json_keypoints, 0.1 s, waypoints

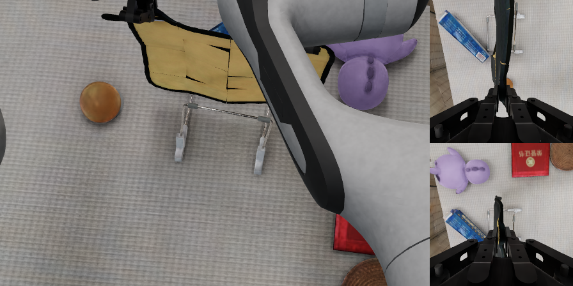R 577 -90 351, -2 -1 -100, -100 4 2, 9. L 584 122 354, -2 0 -100, -100 3 2, 9. Camera 183 -29 1103, 29 4 -96, 15 -99 0
{"right": {"points": [580.2, -88.9, 470.7, 592.0, -90.2, 350.3, 562.7, -89.1, 351.0]}, "left": {"points": [587.0, 122.8, 473.5, 569.9, 122.8, 353.9, 599.1, 122.0, 353.3]}}

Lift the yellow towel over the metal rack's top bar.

{"right": {"points": [574.2, -90.6, 465.7, 584.3, -91.2, 345.7, 564.1, -90.8, 345.7]}, "left": {"points": [580.3, 120.4, 465.3, 570.4, 120.3, 345.3, 590.6, 119.9, 345.3]}}
